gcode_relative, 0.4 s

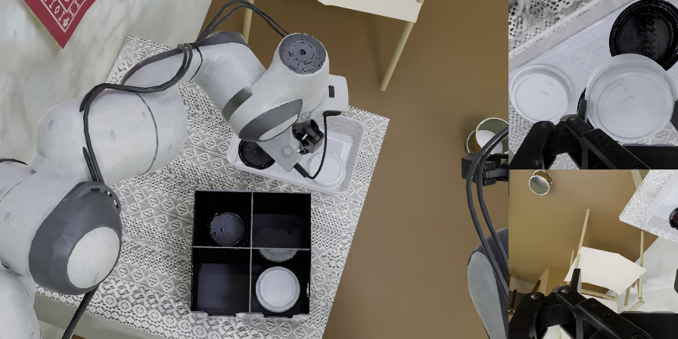R 351 -356 392, 48 0 -88, -3 100 -2, 88. L 532 -86 68, 4 1 -100, 75 66 4, 79. Camera 76 5 1221, 31 -2 -95, -5 -100 0

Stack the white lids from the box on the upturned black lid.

T2 G91 G1 X3.9 Y-11.9 Z-0.2 A0.1 B0.0 C4.2 S61.6
